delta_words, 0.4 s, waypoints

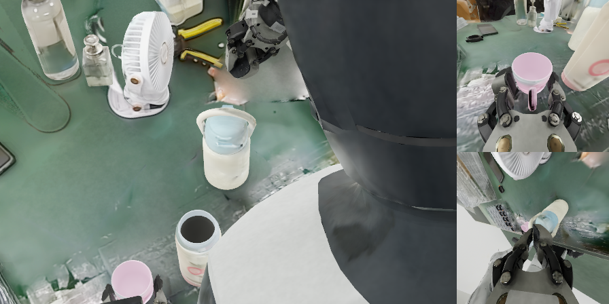R 3 838 660, -56 82 -13, 80 58 18, 0. L -149 1045 377, -21 14 97, 97 -5 22, 63. Camera 1080, 0 86 52, 100 0 0

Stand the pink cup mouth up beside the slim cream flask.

R down 2 near 1 tipaway 0 L right 0 tipaway 0 close 34
